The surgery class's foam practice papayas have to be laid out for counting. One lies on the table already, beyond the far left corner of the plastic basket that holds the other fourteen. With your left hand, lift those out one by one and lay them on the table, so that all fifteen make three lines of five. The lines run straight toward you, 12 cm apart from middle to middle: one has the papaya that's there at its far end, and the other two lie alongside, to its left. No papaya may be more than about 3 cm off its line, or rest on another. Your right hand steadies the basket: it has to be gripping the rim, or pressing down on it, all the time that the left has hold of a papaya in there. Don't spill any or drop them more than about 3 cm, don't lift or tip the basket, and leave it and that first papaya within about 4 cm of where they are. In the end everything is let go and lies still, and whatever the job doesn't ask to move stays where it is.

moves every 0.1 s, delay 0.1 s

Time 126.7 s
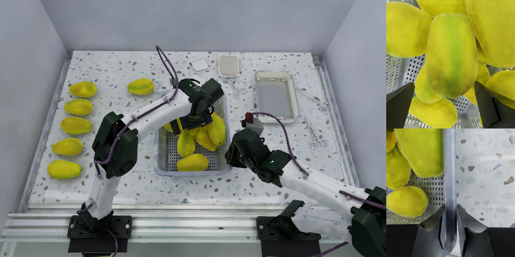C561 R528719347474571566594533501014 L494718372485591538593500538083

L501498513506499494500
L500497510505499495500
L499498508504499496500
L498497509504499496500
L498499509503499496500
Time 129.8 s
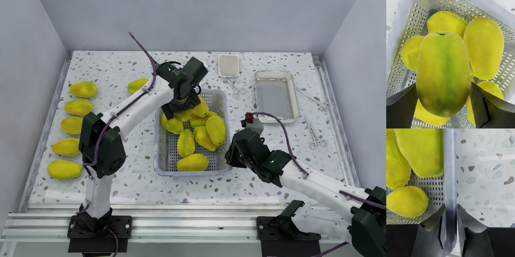C561 R528719347474571566594533501014 L485704381489590542587488548067

L492494502498494497490
L493492503500494497490
L493493504500495497490
L493492504500494497490
L493491503500495497490
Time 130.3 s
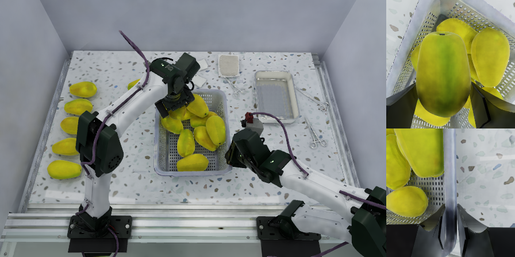C561 R528719347474571566594533501014 L482704383488591540584488553067

L494491503501495498490
L497491502501496498490
L499491500501497498490
L500491500501497498490
L500491500501497498490
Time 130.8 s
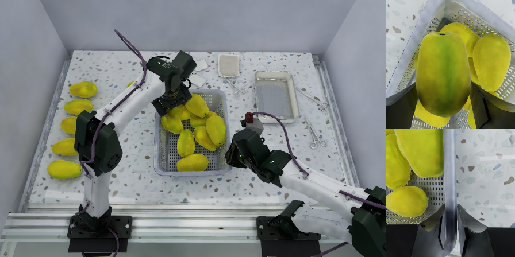C561 R528719347474571566594533501014 L480704383488591539583488555067

L500491500501497498490
L500492500
L500494500
L500498499
hold
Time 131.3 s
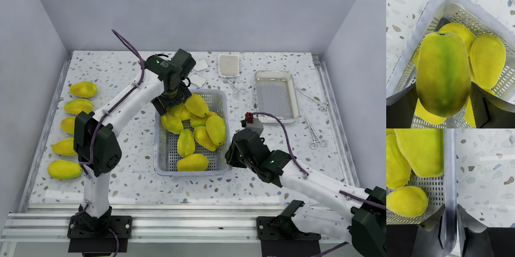C561 R528719347474571566594533501014 L480701383489591540581485556067

hold
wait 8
L488498508500496499490
L475495517500491497490
L470494520500489496490
L465494524500487495490
